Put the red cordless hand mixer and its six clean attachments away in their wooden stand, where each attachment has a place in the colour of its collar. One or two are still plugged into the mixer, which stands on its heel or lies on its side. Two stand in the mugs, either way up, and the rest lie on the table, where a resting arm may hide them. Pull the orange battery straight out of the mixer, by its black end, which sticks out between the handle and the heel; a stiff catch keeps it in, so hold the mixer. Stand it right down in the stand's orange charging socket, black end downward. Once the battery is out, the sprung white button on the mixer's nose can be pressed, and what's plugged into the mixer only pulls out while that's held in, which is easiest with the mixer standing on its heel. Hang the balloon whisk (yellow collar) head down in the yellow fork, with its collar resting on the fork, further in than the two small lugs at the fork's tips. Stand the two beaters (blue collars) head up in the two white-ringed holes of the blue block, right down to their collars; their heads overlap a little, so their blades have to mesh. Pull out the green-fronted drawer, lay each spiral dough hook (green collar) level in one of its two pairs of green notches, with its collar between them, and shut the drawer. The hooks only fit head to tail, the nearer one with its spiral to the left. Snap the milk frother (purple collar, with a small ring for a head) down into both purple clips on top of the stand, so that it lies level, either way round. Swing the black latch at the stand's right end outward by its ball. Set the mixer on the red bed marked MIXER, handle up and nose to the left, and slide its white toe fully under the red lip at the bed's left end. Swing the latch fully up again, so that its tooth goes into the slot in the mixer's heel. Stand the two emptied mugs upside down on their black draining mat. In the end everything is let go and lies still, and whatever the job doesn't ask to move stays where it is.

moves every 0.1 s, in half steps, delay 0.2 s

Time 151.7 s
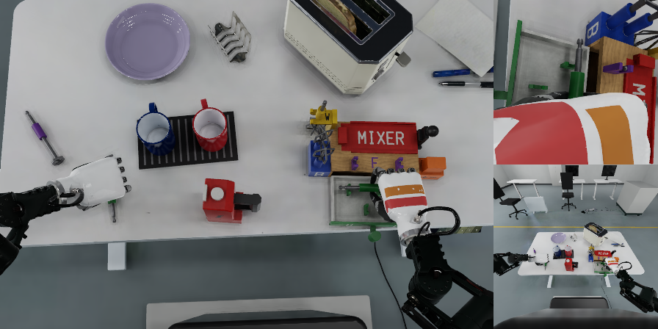C575 R566759306458583535492458590014e615699215 L428762300504598480585507551030e403670241

R500514502
R500514502
R500514502
R500512500
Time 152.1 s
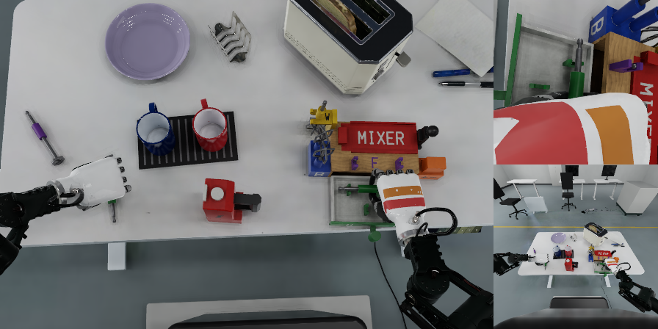C575 R566763306458583535493458590014e614700215 L428762300504598480585507551030e403670241

R500504500
hold
hold
hold
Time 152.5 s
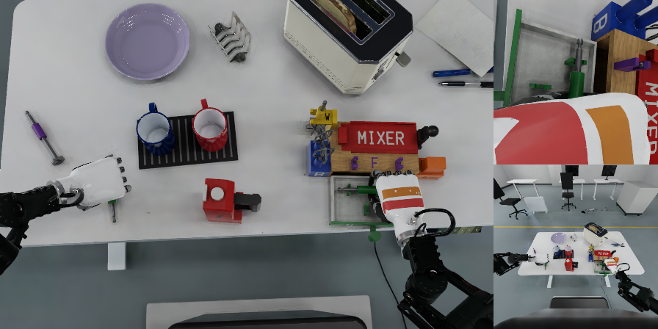C575 R567764306458584535493458591014e613701215 L428762300504598480585507551030e403670241

R500500500502498500519
R500500500502498500519
R502502500500500498511
R502502500500500500505
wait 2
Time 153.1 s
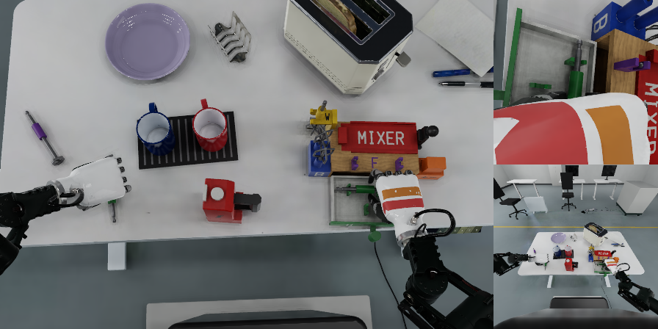C575 R566764306458583535492458590023e613701215 L428762300504598480585507551030e403670241

hold
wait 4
R502488496 L500520502
R506478494 L502540502
R504484494 L502530500
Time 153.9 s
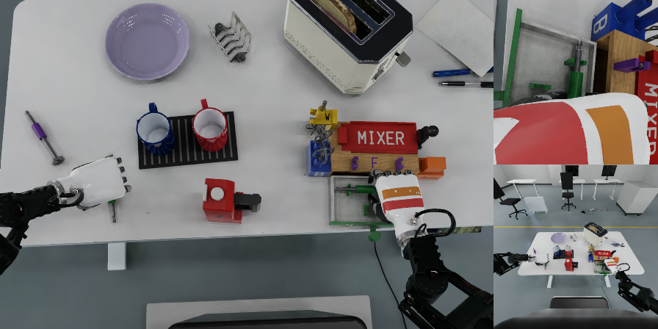C575 R567764306457583536492457590023e614701215 L428762301504598480585507551030e404670242

R498480494 L498518500
R494474494 L498516502
R494472494 L500516500
R496478494e499502484 L500508500
